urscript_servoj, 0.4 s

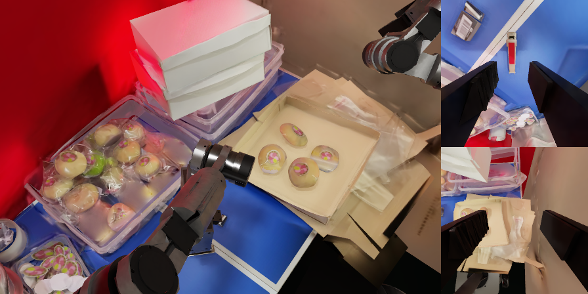R joints -136 -92 -46 -113 95 -128 104, 372 -446 351, 54 -1 -84, -1 -100 1, 72. L joints -62 68 47 -86 -121 62 61, 461 168 105, 6 8 -99, -76 65 1, 40. Camera 190 397 902, 38 -46 -80, -77 -64 0
servoj([-2.3668, -1.6019, -0.7996, -1.9645, 1.6557, -2.2293, 1.8099]) # right
rq_move(0) # right
servoj([-1.0741, 1.1805, 0.8201, -1.5002, -2.1166, 1.0752, 1.0629]) # left
rq_move(113) # left

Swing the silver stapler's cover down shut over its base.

servoj([-1.1006, 1.1733, 0.8037, -1.4890, -2.1361, 1.1068, 1.0787]) # left
rq_move(114) # left
